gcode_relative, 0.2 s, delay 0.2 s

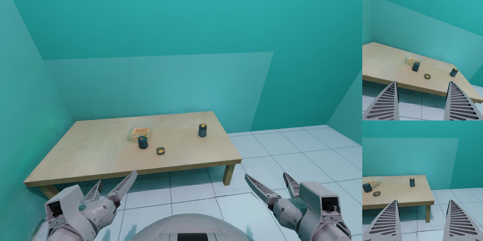R 343 -254 253, 94 1 -33, 2 -100 1, 119. L 342 248 252, 94 -3 -33, 8 -95 31, 119. Base. Camera 35 27 684, 84 1 -54, 0 -100 -1

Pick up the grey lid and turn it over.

T2 G91 G1 X0.0 Y0.0 Z0.0 A0.0 B0.0 C0.0 S118.7
M100 (base) 8.6 5.6 -0.6
